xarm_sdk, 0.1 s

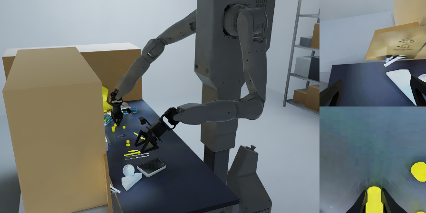R 514 -492 16, 0 0 -100, -3 100 0, 21. L 603 279 224, 80 5 -59, -4 -99 -14, 89. Base. Camera 985 1445 869, -36 -87 -34, -92 38 0
right.set_servo_cartesian([514.3, -492.4, 16.2, -179.8, 0.0, -178.3])
right.set_gripper_position(194)
left.set_servo_cartesian([602.8, 278.7, 224.5, -167.0, -52.6, -12.4])
left.set_gripper_position(843)
base.move(0.0, 0.0, 0.0)

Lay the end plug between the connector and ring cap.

right.set_servo_cartesian([514.6, -492.1, 16.1, -179.8, 0.0, -178.3])
right.set_gripper_position(60)
left.set_servo_cartesian([602.8, 278.8, 224.7, -167.0, -52.6, -12.5])
base.move(0.0, -0.2, 0.0)
